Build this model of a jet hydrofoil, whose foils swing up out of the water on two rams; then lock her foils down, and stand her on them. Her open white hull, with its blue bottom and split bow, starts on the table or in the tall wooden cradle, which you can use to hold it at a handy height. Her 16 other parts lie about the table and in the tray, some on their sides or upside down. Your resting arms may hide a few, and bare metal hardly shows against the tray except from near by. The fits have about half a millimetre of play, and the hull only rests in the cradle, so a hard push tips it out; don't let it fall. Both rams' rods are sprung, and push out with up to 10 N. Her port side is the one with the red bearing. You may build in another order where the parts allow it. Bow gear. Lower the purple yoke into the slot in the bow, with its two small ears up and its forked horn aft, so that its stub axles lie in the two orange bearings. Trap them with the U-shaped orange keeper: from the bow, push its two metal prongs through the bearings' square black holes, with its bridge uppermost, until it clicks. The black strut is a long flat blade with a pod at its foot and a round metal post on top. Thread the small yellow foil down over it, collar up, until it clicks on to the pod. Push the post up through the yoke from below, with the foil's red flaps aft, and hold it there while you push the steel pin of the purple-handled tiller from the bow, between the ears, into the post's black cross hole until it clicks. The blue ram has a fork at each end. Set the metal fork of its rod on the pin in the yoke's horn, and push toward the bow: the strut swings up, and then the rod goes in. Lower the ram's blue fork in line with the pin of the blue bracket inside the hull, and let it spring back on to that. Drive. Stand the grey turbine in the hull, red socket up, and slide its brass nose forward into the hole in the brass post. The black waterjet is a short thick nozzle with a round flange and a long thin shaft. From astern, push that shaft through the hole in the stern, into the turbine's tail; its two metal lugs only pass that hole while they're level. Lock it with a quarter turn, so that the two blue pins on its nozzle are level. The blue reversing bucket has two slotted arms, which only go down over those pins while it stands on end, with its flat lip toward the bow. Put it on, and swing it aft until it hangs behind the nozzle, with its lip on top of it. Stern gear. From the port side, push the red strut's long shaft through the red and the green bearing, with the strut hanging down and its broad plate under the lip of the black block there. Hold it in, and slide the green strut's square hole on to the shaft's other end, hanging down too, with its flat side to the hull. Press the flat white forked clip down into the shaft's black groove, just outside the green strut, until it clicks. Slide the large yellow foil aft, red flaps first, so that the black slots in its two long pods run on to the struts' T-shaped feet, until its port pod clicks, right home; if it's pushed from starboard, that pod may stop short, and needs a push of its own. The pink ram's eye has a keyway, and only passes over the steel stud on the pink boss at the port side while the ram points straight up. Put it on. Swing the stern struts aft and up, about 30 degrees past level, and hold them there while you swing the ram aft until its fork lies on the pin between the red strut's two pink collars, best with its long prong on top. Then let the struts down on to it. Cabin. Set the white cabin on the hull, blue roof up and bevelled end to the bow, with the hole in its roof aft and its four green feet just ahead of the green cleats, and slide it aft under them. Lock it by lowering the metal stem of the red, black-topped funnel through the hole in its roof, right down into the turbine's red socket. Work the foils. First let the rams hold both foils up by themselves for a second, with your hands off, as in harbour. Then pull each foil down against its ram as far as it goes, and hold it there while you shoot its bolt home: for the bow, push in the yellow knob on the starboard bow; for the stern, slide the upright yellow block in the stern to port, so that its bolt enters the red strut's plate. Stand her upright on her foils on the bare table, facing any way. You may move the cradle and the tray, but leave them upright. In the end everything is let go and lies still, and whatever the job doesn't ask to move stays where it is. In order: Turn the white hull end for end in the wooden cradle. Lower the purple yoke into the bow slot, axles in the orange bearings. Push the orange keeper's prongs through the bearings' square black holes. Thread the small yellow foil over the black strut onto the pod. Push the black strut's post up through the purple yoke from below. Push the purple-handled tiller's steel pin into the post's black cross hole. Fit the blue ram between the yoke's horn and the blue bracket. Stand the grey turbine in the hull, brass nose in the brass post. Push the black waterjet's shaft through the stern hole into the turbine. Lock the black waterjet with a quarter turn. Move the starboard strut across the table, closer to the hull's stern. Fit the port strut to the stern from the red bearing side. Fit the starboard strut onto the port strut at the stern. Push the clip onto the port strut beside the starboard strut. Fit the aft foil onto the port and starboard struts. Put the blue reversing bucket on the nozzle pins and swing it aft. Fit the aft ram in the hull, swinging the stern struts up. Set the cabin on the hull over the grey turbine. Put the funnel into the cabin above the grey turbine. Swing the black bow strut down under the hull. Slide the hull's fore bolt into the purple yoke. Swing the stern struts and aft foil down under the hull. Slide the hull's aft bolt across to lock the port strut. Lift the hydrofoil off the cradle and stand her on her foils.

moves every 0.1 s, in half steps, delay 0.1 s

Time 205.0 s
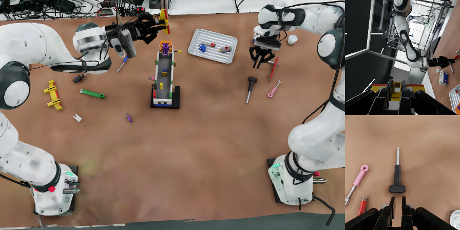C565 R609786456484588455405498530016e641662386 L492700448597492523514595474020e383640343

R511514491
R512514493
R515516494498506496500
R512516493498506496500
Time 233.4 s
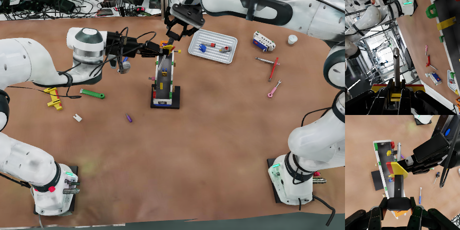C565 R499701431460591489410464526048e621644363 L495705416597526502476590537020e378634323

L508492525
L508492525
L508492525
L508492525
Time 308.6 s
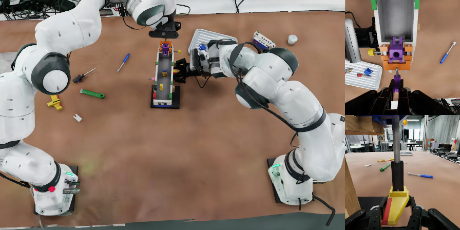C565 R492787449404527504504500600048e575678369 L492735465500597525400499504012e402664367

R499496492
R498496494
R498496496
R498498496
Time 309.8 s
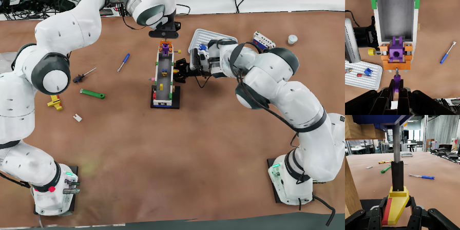C565 R491785448403526504504502600048e575677368 L492735465500597525400499504012e402664367

R502480499
R501476497
R501474497
R503472497
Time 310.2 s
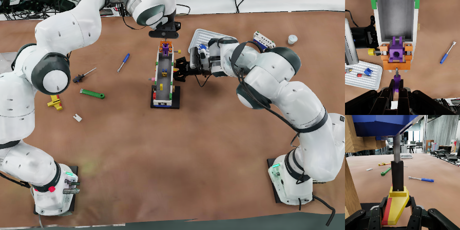C565 R491782448403525504505502600048e575676367 L492735465500597525400499504012e402664367

R504472498
R504474498
R504474498
R503476497
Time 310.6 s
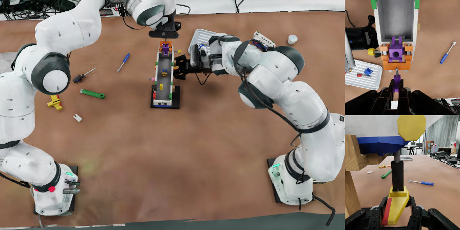C565 R491778448403524504504502600048e576673366 L492735465500597525400499504012e402664367

R501474497
R501470497
R499470498
R499468498
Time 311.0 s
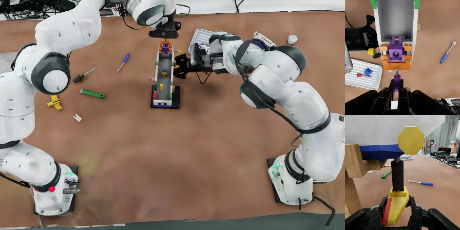C565 R492776448403526504504502600048e577671365 L492735465500597525400499504012e402664367

R497466497
R495466498
R495464498
R494462496
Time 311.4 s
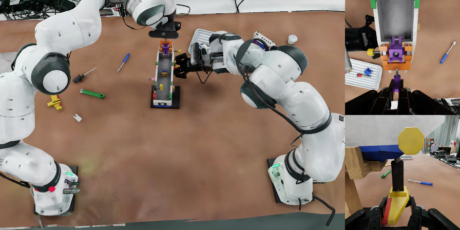C565 R492776448404527504505501600048e577671365 L492735465500597525400499504012e402664367

R494458496
R492456497
R492458497
R492460497
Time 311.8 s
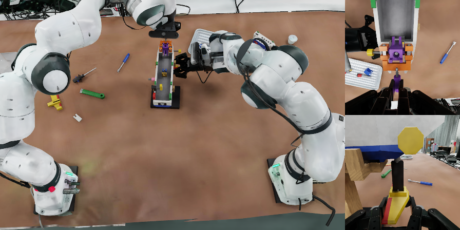C565 R492775448404528504504500600048e577670364 L492735465500597525400499504012e402664367

R493462499
R493462505
R493464509
R495468513
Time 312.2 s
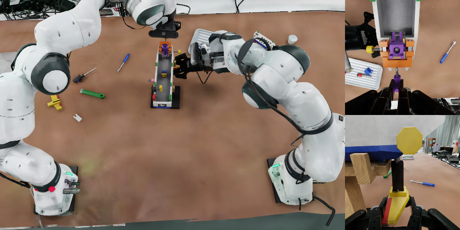C565 R492774446404528503503501600048e578669363 L492734465500597526400499504012e402663367

R497472514 L500504500
R497476514
R499480513
R499482513
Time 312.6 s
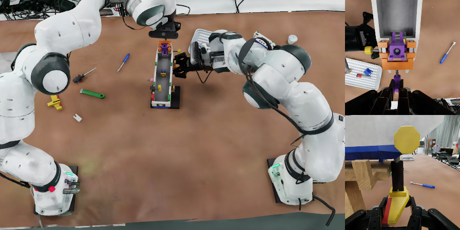C565 R491772446404527503503500600048e578668363 L492735464500597525400499504012e402663367

R499480507
R501478502
R500478496
R501480491
R500480494
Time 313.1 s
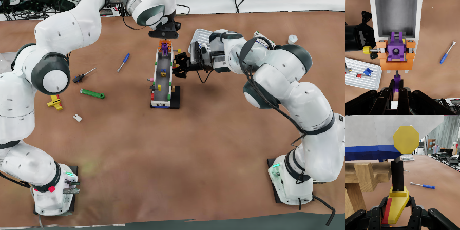C565 R492772446404527503503501600048e579667363 L492735465500597525400499504012e402663367

R498480494
R496482495
R494484496
R493484494
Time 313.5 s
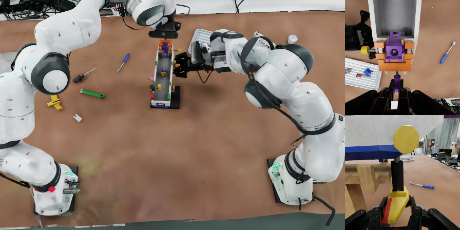C565 R492771445404527504504501600048e579666362 L492735465500597525400499504012e402663367

R493484494
R493486494
R493484494
R493484494
R493484494
R493484494
R493486494
R493486494
R493488494
R493490494
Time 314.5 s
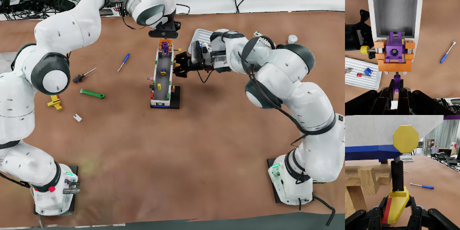C565 R492770445404527504504501600048e580666362 L492734465500597525400499504012e402663367

R493492494
R494494496
R494496496
R496498495
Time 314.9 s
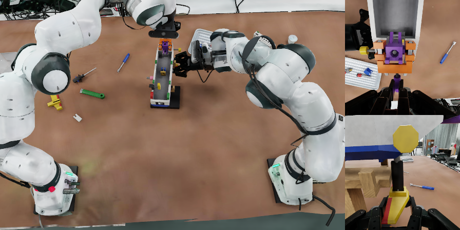C565 R492769445404526504504501600048e580665362 L492735465500597525400499503012e402664367

R496500495
R496500495
R496500495 L502498504
R496500495 L501496513
R496500495 L500494517
R496500495 L500494522
R495500498503498501490 L500496522
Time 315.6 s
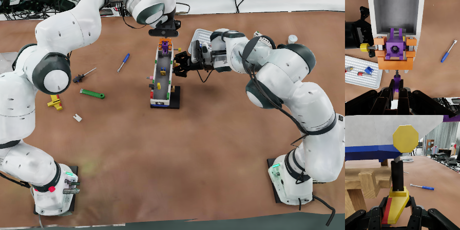C565 R492769445404526504504501600048e580665362 L492734467501597526400500504012e402665368

R496502500 L500496522
R494502502501496502490 L500496515
R493502505 L497498510
R493504505502494504490 L495498504
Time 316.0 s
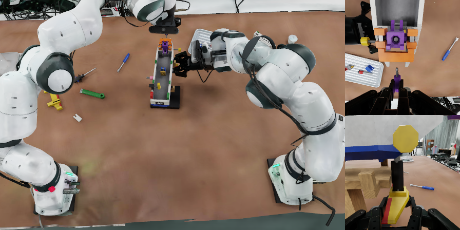C565 R492769445404526504504501600048e580665362 L493733469502597525400501504012e403667370

R492504507502494504490 L494498500
R491504510502492506490 L493498499
R492506512502492506490 L493498499
R491506515502490506490 L491498499
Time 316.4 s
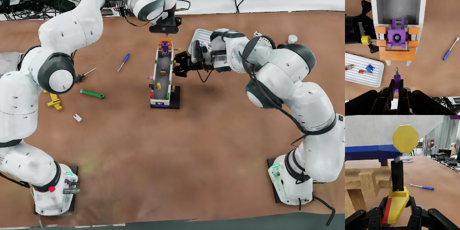C565 R492769445404526504504501600048e580665362 L493733470502597525400501504012e404668370

R490508517502490506490 L491498499
R490514517502492506490 L491498499
R492518516502492506490 L491498499
R492524516502494504490 L491498499
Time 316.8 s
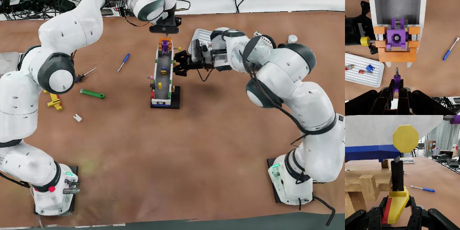C565 R492768446403525502502501600048e580665363 L493733470502597525400501504012e404668370

R493528516502494504490 L492498501
R493530516 L494498502
R493534516 L496498502
R493534516
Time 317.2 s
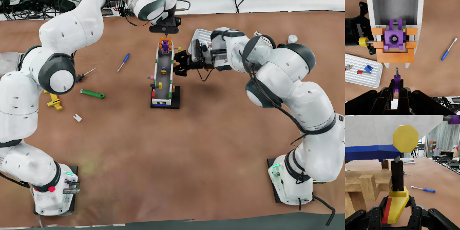C565 R491768446403524502502501600048e580666363 L493733469501597525400500504012e404668370

R493534516
R493534516
R493532516
R495532515
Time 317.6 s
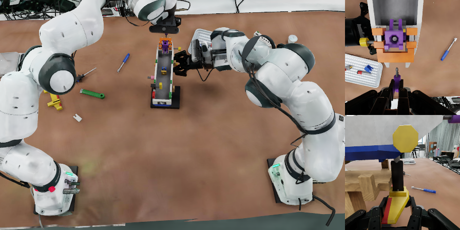C565 R491768446403523501501501600048e580667363 L493733469501597525400500504012e404668370

R500528515
R502520516
R504514516
R504510516
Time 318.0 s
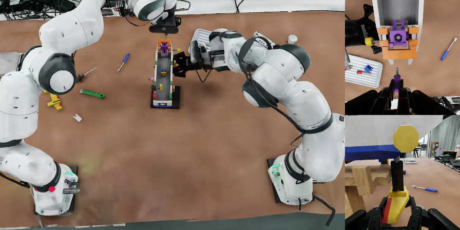C565 R490771446403523499499501600048e578669365 L493733470501597525400500504012e404668370

R506506515
R506504515
R506502515
R506504515
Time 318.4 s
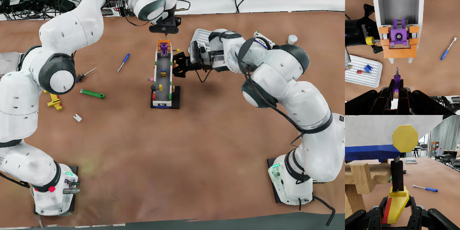C565 R490771446403523499499501600048e578670365 L492733470500597525400499504012e404668370

R508504514
R509504518
R510504520
R511506521
R512506523502504499490
R512508523
R512508523
R512508523
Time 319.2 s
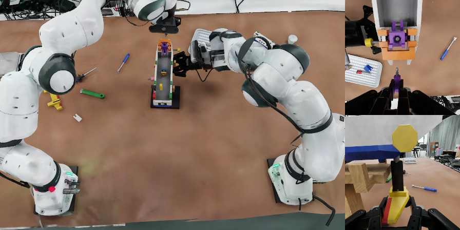C565 R490771447403523499500501600048e578670365 L492733470500597525400499504012e404668370

R512508523
R512508525502504499490
R512508525
R511506521
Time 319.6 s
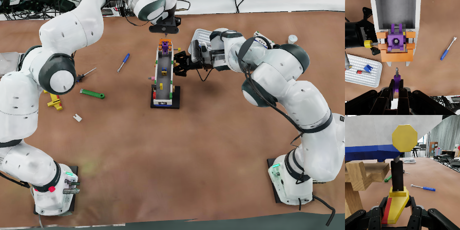C565 R491772448403524500500501600048e578670366 L492733470500597525400499504012e404668370

R508506520
R508506519
R507506517
R507506517
R507504517
R507504517
R507504517
R507504517
R507506517
R506506515
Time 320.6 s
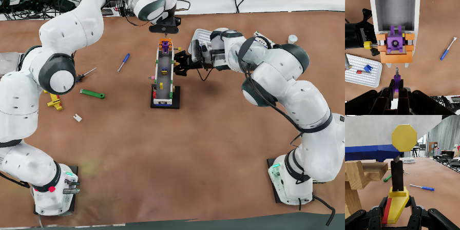C565 R492772449403524500500501600048e578670366 L492733470500597525400499504012e404668370

R505504513
R503504507
R500502506
R500502506
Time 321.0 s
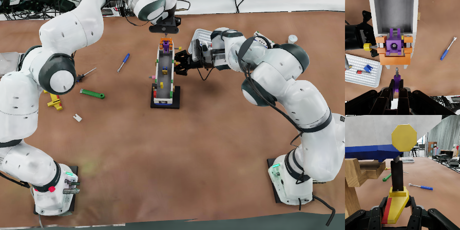C565 R492772450403524501501501600048e579671367 L492733470500597525400499504012e404668370

R500502506
R502502504
R501504502501502502490
R499504503
R498504501
R497502499
R496500500
R496500500500502504490
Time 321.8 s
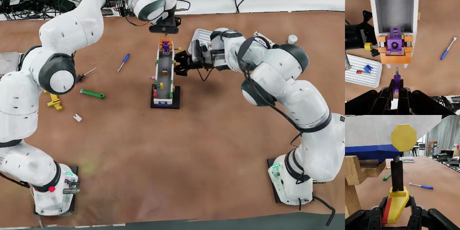C565 R492773449403524500501501600048e578671367 L492733470500597525400499504012e404668370

R496500500
hold
hold
R500498504
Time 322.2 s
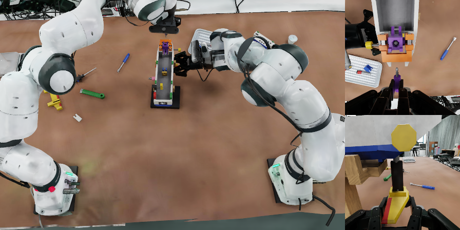C565 R492773449403524500500501600048e578671367 L492733470500597525400499504012e404668370

R500498504
R500498504
hold
hold
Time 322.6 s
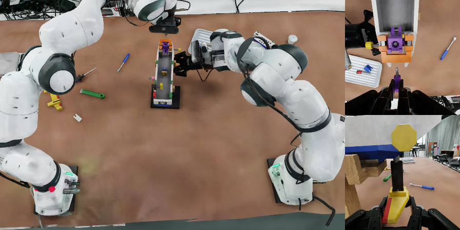C565 R491773449403523500501502600048e578672367 L492733470500597525400499504012e404668370

hold
R501500502
R500500500
R501502497
R500502496
R500504496
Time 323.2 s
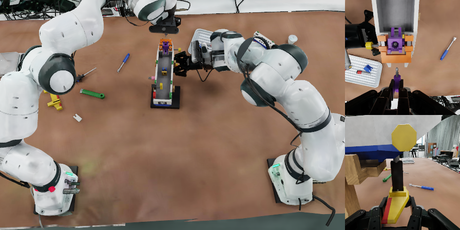C565 R491773449403522501501501600048e578672367 L492733470500597525400499504012e404668370

R502506495
R503506497
R503506497
R503508497
R503510497
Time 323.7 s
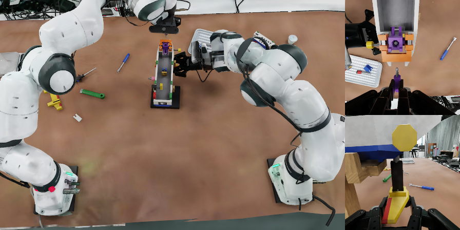C565 R491774449402522501501501600048e578672367 L492733470500597525400499504012e404668370

R503510497
R503512497
R505512496
R507518495
R509524496501500493490
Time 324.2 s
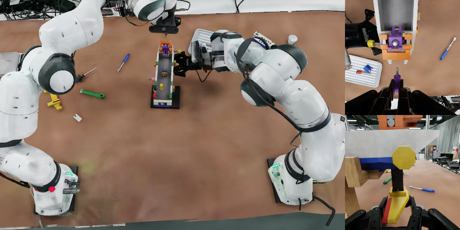C565 R490772449402519501501502600048e578672367 L492733470500597525400499504012e404668370

R509524496501502493490
R509524496501502493490
R509524496501502493490
R509524496501500493490
R509524496501500493490
R509524496501500493490
R509524496501500493490
R509524496501500493490
R509524496501500493490
R509524496501500493490
R507520497
R505512496
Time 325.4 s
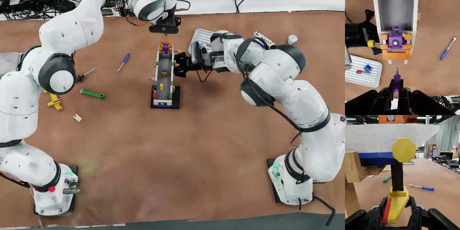C565 R491774449402521501502502600048e578673367 L492733470500597525400499504012e404668370

R502504495
R500498496
R500496496
R500496496
R500496496
R500496496
R500496496
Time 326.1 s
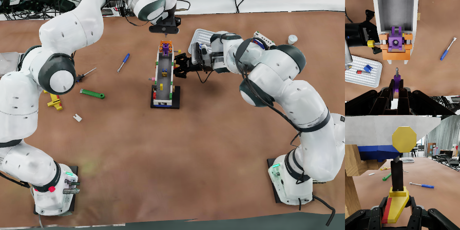C565 R491776449402522501502502600048e577673368 L492733470500597525400499504012e404668370

R498496496
R498496496
R498496496
R499494498
R500494500
R500492500
R499492503
R499490503
R499488503
R499486503
R499484503
R499482503
R497480503
R496480502
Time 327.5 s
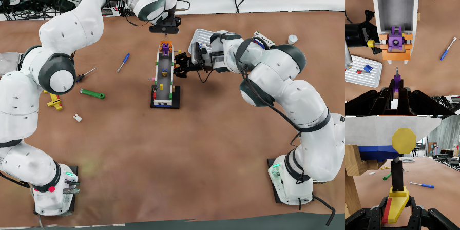C565 R492776449403523501501501600048e578673368 L492733470500597525400499504012e404668370

R496482502
R498484501
R498488501
R498488501
